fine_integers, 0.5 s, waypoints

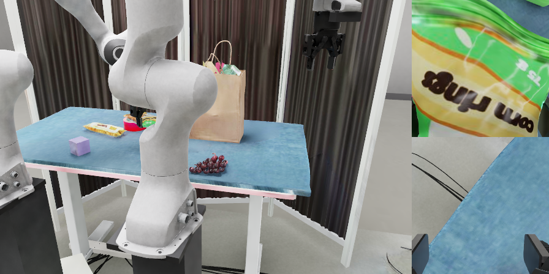R 418 -592 327, 0 1 -100, -65 76 1, 70. L 381 -37 105, -1 -3 -100, -84 55 -1, 80. Camera -652 -537 504, 89 26 -37, 28 -96 0
41762,-59210,32744,10916,-29450,-141,6981,38063,-3685,10484,14851,-27428,420,7987

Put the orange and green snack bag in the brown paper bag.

41769,-59220,32763,10906,-29446,-139,7019,49254,-3675,29145,13524,-30265,107,8000
